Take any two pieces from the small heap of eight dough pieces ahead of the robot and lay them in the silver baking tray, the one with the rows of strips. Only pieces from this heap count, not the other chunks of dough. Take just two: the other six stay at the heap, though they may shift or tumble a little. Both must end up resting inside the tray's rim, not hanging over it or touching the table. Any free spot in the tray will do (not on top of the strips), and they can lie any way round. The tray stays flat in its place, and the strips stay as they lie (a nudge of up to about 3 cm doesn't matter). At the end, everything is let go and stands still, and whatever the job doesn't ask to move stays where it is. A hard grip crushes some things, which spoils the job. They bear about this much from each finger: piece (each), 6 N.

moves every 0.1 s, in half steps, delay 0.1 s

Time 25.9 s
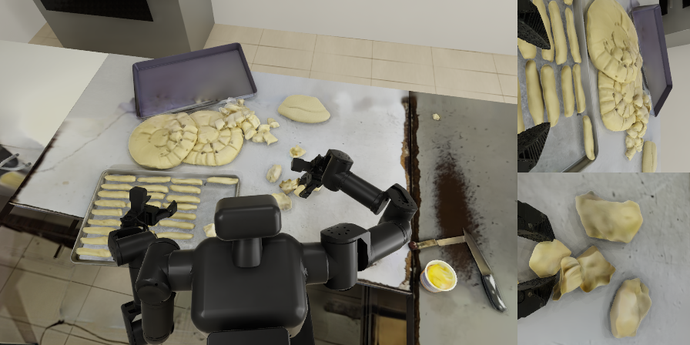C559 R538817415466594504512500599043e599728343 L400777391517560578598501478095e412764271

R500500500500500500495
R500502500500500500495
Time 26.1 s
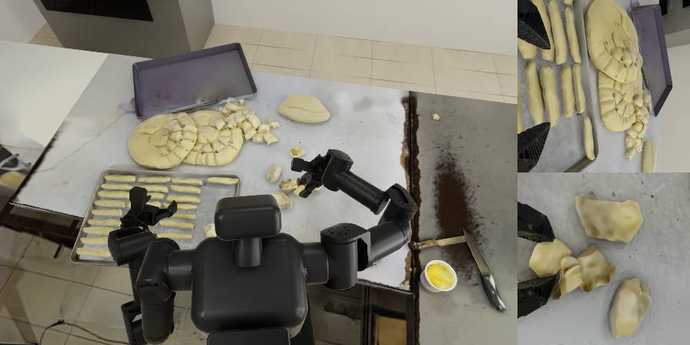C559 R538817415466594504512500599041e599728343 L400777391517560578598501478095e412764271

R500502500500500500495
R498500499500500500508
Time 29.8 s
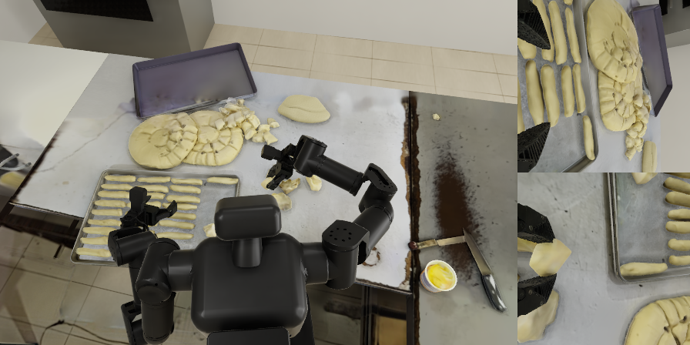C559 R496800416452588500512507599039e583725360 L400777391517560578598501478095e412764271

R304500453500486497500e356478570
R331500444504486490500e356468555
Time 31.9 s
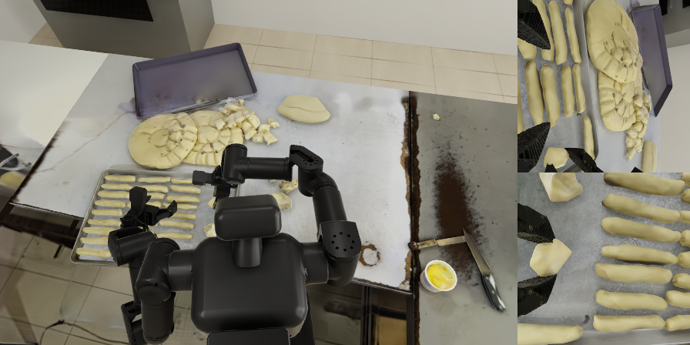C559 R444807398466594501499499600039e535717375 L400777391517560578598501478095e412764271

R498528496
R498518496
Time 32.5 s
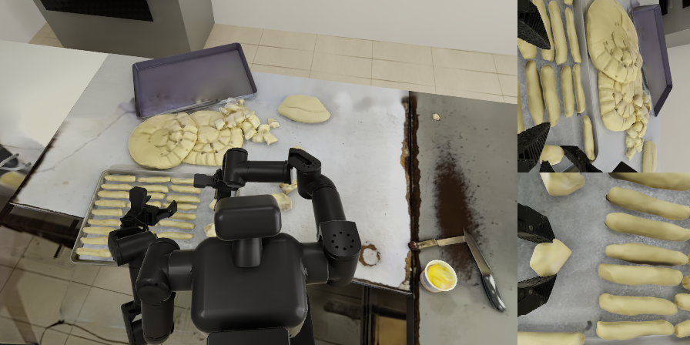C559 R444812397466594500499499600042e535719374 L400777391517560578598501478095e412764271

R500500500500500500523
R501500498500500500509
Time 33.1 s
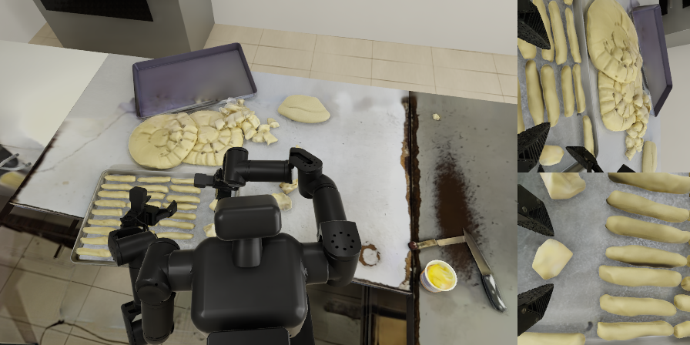C559 R445810397466594500499500600068e536719374 L400777391517560578598501478095e412764271

R505466504
R506466502
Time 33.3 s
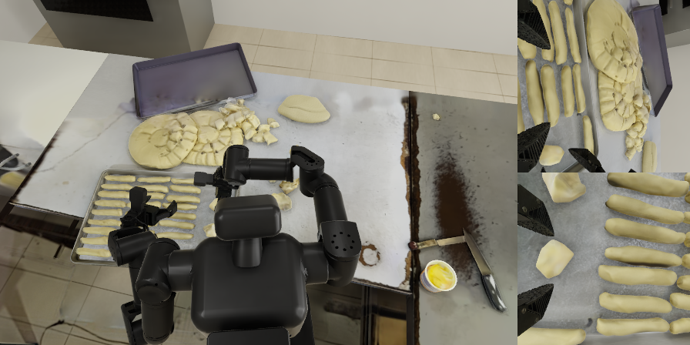C559 R445807397466594500499500600068e537717375 L400777391517560578598501478095e412764271

R504466501
R503466503
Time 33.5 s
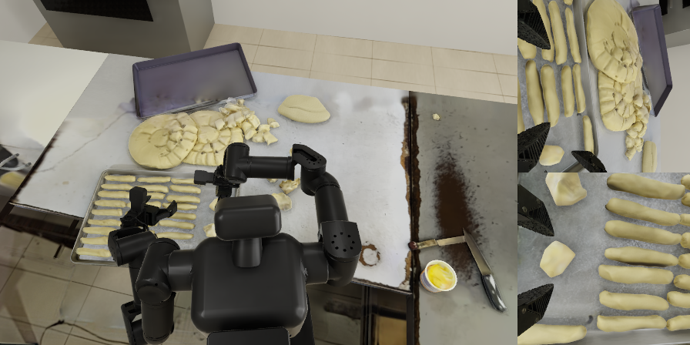C559 R446804397466594500499500600068e538716375 L400777391517560578598501478095e412764271

R503474503
R500486503
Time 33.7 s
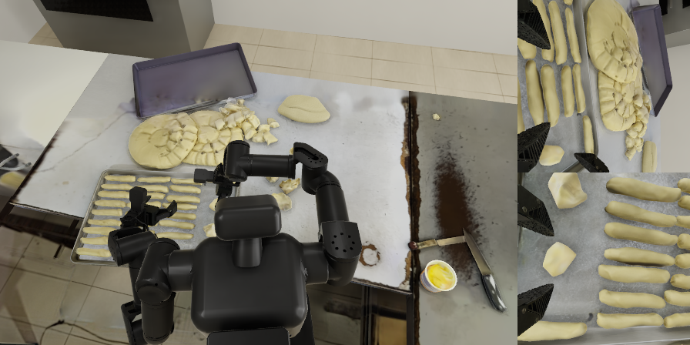C559 R446802397466594500499500600068e538715376 L400777391517560578598501478095e412764271

R500494500
R500496500
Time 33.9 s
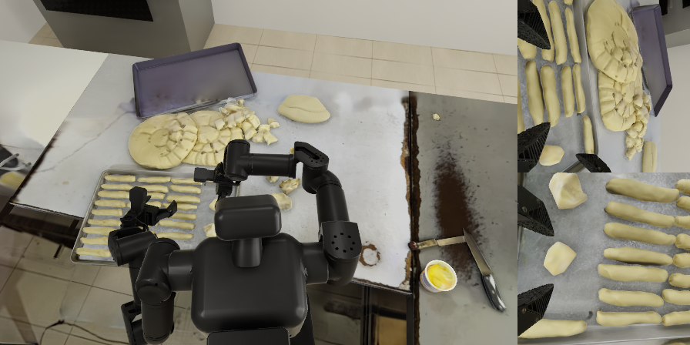C559 R446801397466594500499499600068e539714376 L400777391517560578598501478095e412764271

hold
hold
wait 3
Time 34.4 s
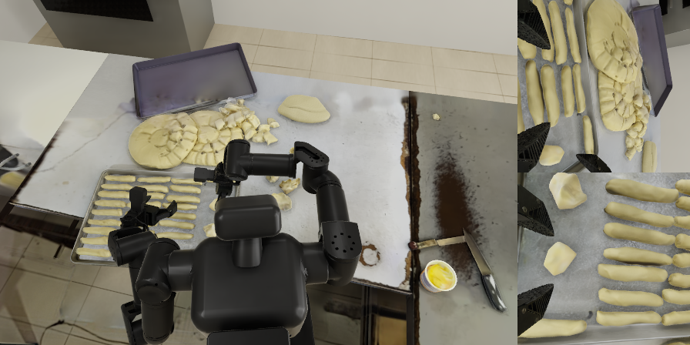C559 R446801397466594500499499600068e539714376 L400777391517560578598501478095e412764271

R524478506e523478507
R580432512e579430516
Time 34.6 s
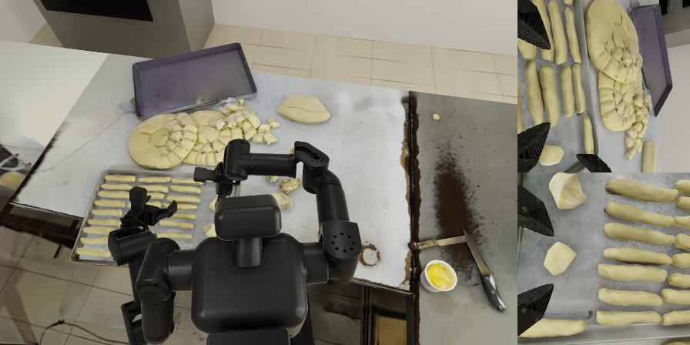C559 R447800397465594499498500600068e540713376 L400777391517560578598501478095e412764271

R627394516e623392512
R615404518e606404500
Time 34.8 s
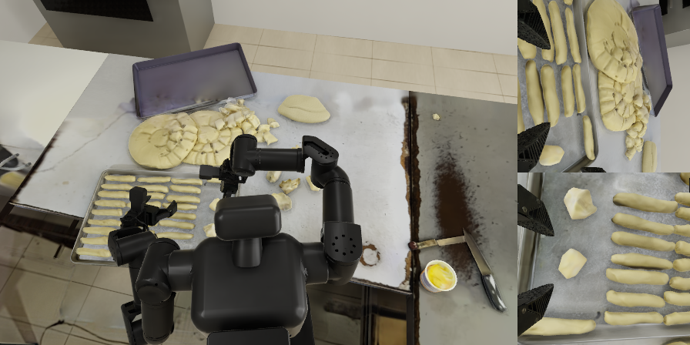C559 R456792396465594497498502600068e548706378 L400777391517560578598501478095e412764271

R558452513e551450497
R517490505
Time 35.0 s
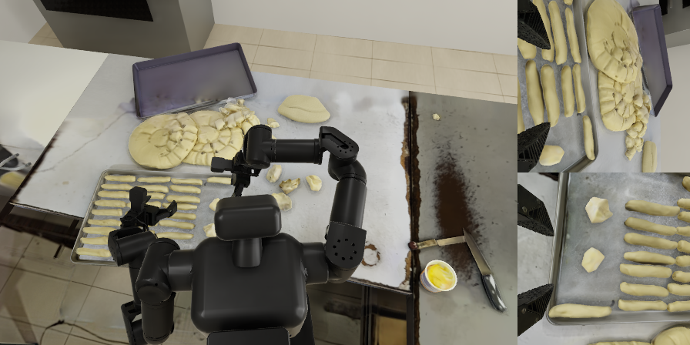C559 R465784397465594500499500600068e558698378 L400777391517560578598501478095e412764271

R504502498
hold
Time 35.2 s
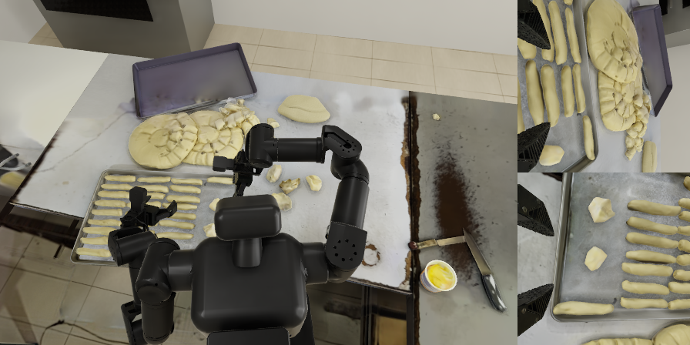C559 R466783397465594500499499600068e559697378 L400777391517560578598501478095e412764271

hold
hold
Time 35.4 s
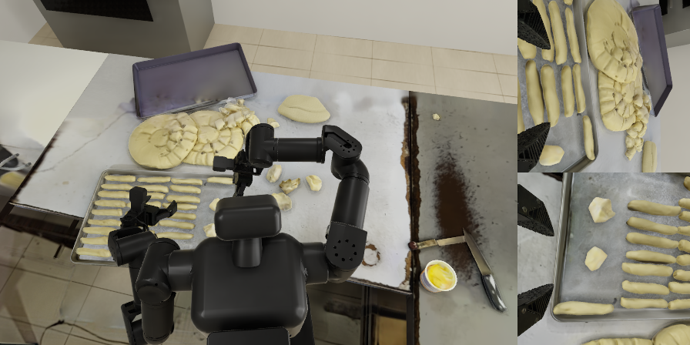C559 R466783397465594500499499600068e559696378 L400777391517560578598501478095e412764271

hold
hold
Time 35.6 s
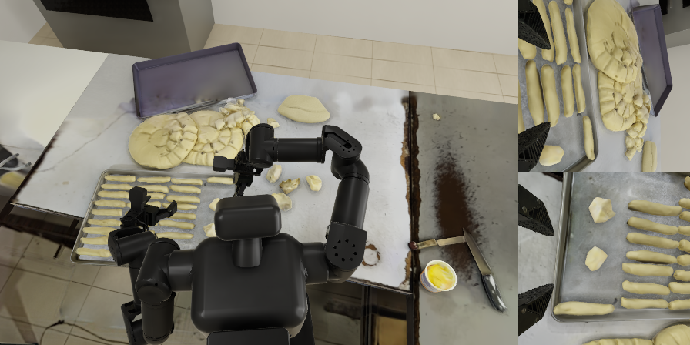C559 R467783397465594500499499600068e559696378 L400777391517560578598501478095e412764271

hold
hold
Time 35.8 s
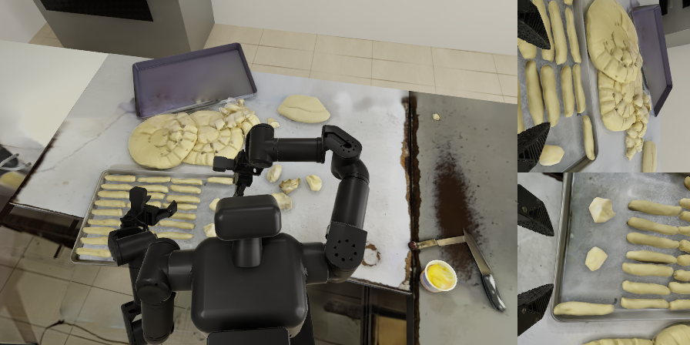C559 R467783397465594500499499600068e559697378 L400777391517560578598501478095e412764271

hold
hold
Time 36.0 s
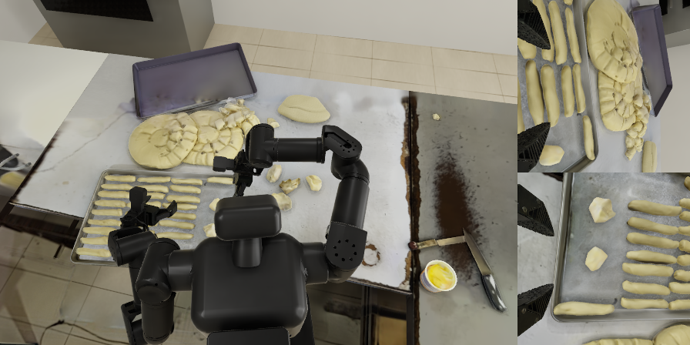C559 R467783397465594500499499600068e559697378 L400777391517560578598501478095e412764271

hold
hold
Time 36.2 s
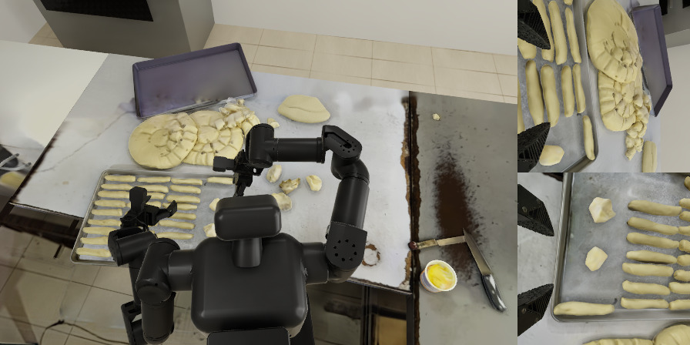C559 R467783397465594500499499600068e559697378 L400777391517560578598501478095e412764271

hold
hold
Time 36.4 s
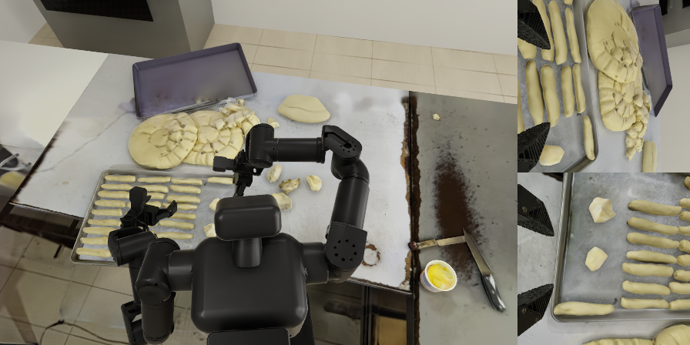C559 R467783397465594500499499600068e559697378 L400777391517560578598501478095e412764271

done
